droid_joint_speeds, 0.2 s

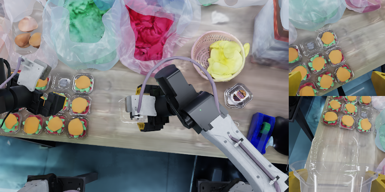R joints 40 93 86 -52 -29 -50, 253 9 231, 3 67 -74, 98 10 14, 75. L joints 6 77 84 -74 23 26, 293 278 260, 41 -34 -85, -44 -89 14, 94. Camera 107 -8 953, 25 1 -97, 3 -100 0

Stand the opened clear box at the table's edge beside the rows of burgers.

[-0.19, -0.32, -0.64, 0.86, -0.56, 0.26, 0.22, -0.29, -0.08, -0.52, 0.41, 0.91, 0.81, 0.00]
